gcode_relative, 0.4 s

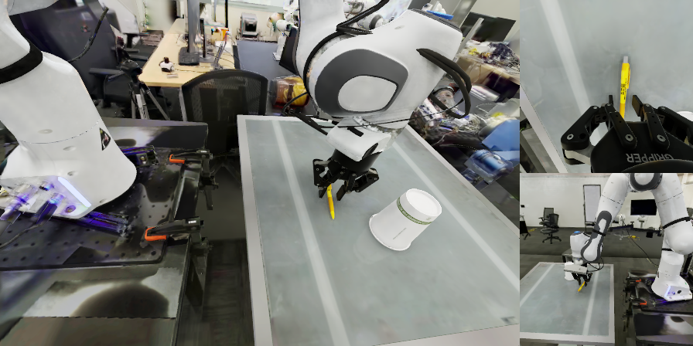R 514 -35 16, -1 1 -100, 98 -21 -1, 41. Camera 272 -320 390, 15 68 -72, 99 -10 11

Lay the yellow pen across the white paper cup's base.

G91 G1 X-0.2 Y0.2 Z-0.3 A-0.1 B0.1 C0.1 S0.0
